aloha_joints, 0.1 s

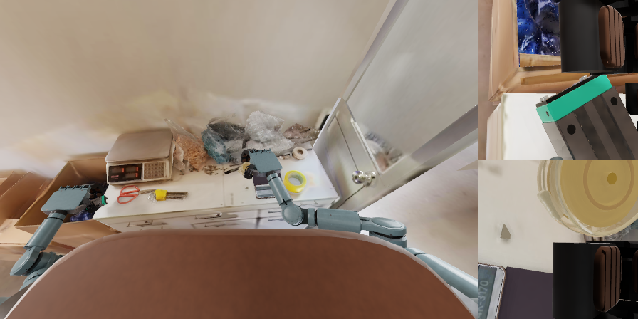R joints 132 -88 -5 63 -63 -59 -50, 474 -33 174, 3 34 -94, -100 10 0, 59, tips -66 -67 111, -88 -140 119, -64 -151 116, -14 -82 62, 5 -92 53. L joints -61 -68 -131 78 -142 -36 -56, 358 656 66, -5 8 -100, 86 51 0, 41, tips -68 76 105, -80 135 114, -53 135 111, -12 82 61, 8 92 53. Torso joints 163. Base. Camera 59 2 741, 64 0 -77, 0 -100 0
[-1.070, -1.179, -2.281, 1.360, -2.471, -0.625, -0.969, 0.28, -0.068, 0.076, 0.105, -0.080, 0.135, 0.114, -0.053, 0.135, 0.111, -0.012, 0.082, 0.061, 0.008, 0.092, 0.053, 2.306, -1.536, -0.088, 1.093, -1.092, -1.034, -0.864, 0.40, -0.066, -0.067, 0.111, -0.088, -0.140, 0.119, -0.064, -0.151, 0.116, -0.014, -0.082, 0.062, 0.005, -0.092, 0.053, 0.163, 0.000, 0.000, 0.000]

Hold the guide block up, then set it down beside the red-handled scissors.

[-1.070, -1.179, -2.281, 1.360, -2.471, -0.625, -0.969, 0.10, -0.069, 0.076, 0.105, -0.080, 0.135, 0.114, -0.053, 0.135, 0.111, -0.012, 0.082, 0.061, 0.008, 0.092, 0.053, 2.307, -1.544, -0.102, 1.078, -1.085, -1.024, -0.879, 0.21, -0.066, -0.067, 0.111, -0.088, -0.140, 0.119, -0.064, -0.151, 0.116, -0.014, -0.082, 0.062, 0.005, -0.092, 0.053, 0.163, 0.000, 0.000, -0.001]
